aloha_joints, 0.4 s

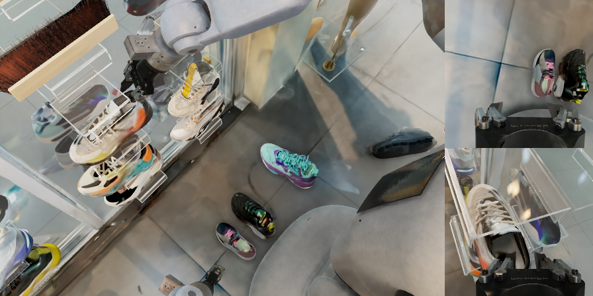R joints 41 78 -93 67 86 -27 -10, 692 78 631, 44 42 -80, 87 -41 26, 30. L joints 28 -29 60 -93 -119 21 -20, 243 233 268, 1 -34 -94, 20 -92 33, 75. Camera 190 265 1355, 28 -31 -91, -75 -67 0
[0.482, -0.500, 1.047, -1.618, -2.079, 0.368, -0.352, 0.73, 0.718, 1.355, -1.631, 1.161, 1.504, -0.463, -0.177, 0.29]

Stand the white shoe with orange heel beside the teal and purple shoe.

[0.482, -0.500, 1.047, -1.618, -2.079, 0.368, -0.352, 0.73, 0.728, 1.368, -1.660, 1.152, 1.530, -0.449, -0.182, 0.00]
